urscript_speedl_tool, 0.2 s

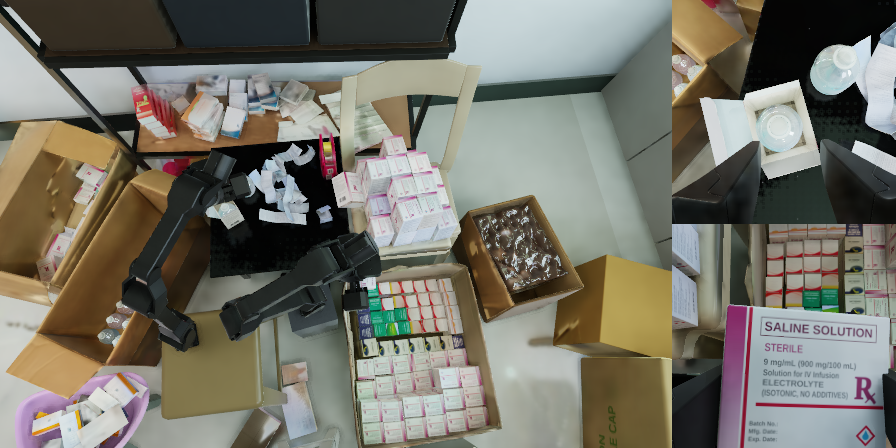R 68 1059 200, 43 90 3, 9 0 -100, 61. L -322 1026 414, -16 91 38, 94 2 34, 29. Camera 1656, 0 95 31, 100 0 0

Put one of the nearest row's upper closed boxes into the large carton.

speedl(in_tool([0.026, -0.009, 0.021, 0.00, 0.00, 0.00]), a=5) # right
rq_move(83) # right
speedl(in_tool([0.000, 0.000, 0.000, 0.00, 0.00, 0.00]), a=5) # left
rq_move(171) # left
